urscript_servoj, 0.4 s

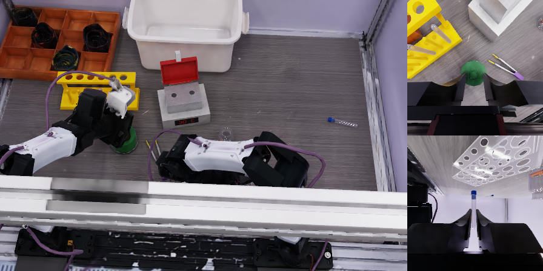R joints 64 103 67 -82 26 -39, 163 -176 108, 21 -56 -80, 94 35 0, 11. L joints -20 79 37 -2 9 9, 311 167 74, 61 -40 -69, -54 -84 1, 43. Camera -391 -88 1284, 50 2 -87, 5 -100 0
servoj([1.1160, 1.7976, 1.1673, -1.4373, 0.4492, -0.6829]) # right
rq_move(224) # right
servoj([-0.3516, 1.3734, 0.6412, -0.0414, 0.1622, 0.1532]) # left
rq_move(127) # left

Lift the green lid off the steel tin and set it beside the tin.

rq_move(255) # right
servoj([-0.3542, 1.3806, 0.6472, -0.0403, 0.1430, 0.1370]) # left
rq_move(255) # left
